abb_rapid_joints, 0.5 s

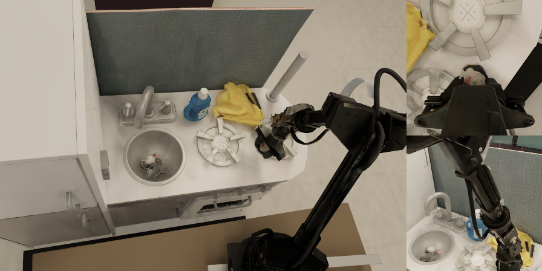R joints -15 34 31 3 25 41, 278 -78 62, 1 -1 -100, -85 -52 -1, 29. Camera -6 249 765, 40 -21 -89, -6 -98 21
MoveAbsJ [-15.5,33.6,30.9,2.9,24.7,41.1], vmax, fine, tool0;
g_MoveTo 29.2;

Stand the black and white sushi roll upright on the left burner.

MoveAbsJ [-15.5,33.3,31.1,3.4,26.6,41.4], vmax, fine, tool0;
g_MoveTo 0.0;
